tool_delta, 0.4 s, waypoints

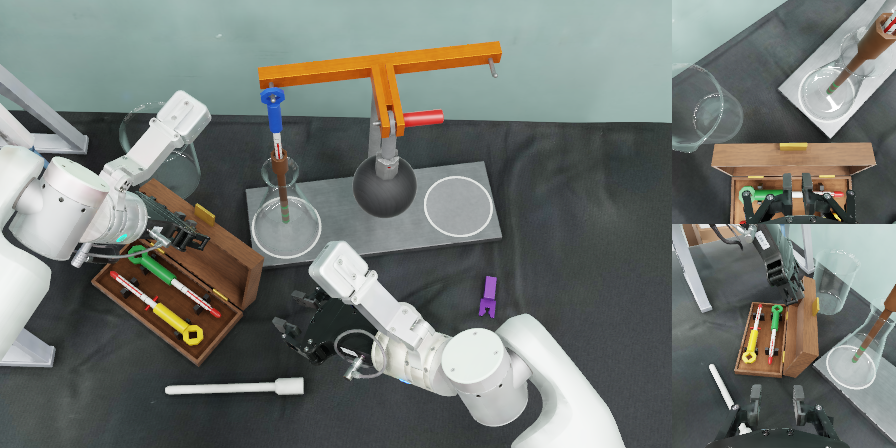R -44 967 375, -73 51 46, 54 2 84, 31. L -186 990 499, 29 87 39, 79 1 -61, 10. Camera 1126, 0 89 45, 100 0 0

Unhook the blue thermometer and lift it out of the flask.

R606567506441537520501 L500503502499500499501
